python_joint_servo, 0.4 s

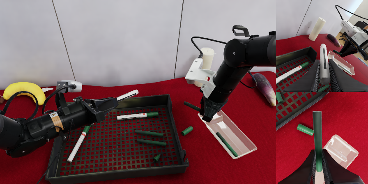R joints 10 110 -72 4 46 -49, 384 -207 99, 15 14 -98, 85 -52 6, 8. L joints -14 114 -41 48 -64 -47, 376 57 171, 53 -84 -15, -68 -52 52, 13. Camera -16 6 570, 73 -4 -69, -8 -100 -3
right.servo_j([0.178, 1.924, -1.251, 0.076, 0.798, -0.861])
right.gripper.move(0.008)
left.servo_j([-0.239, 1.992, -0.722, 0.846, -1.125, -0.826])
left.gripper.move(0.013)

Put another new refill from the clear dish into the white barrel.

right.servo_j([0.270, 1.971, -1.395, 0.140, 0.823, -1.141])
right.gripper.move(0.000)
left.servo_j([-0.250, 1.981, -0.706, 0.811, -1.119, 0.180])
left.gripper.move(0.000)
